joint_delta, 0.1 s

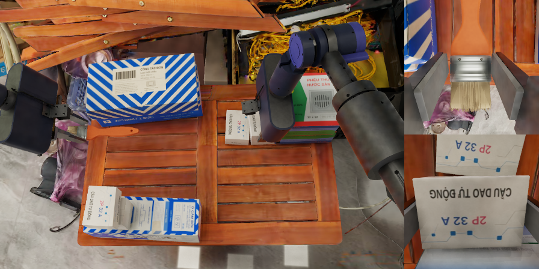R joints 154 -87 -116 -16 34 74 -80, 634 -144 60, 3 14 -99, 99 13 5, 77. L joints 54 79 -72 -68 -44 84 56, 564 248 132, 4 -46 -89, -100 -10 0, 36. Camera 270 -94 884, 37 9 -93, 8 -99 -7

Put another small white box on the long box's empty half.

R494504500471497519512459 L500500500500500500500464
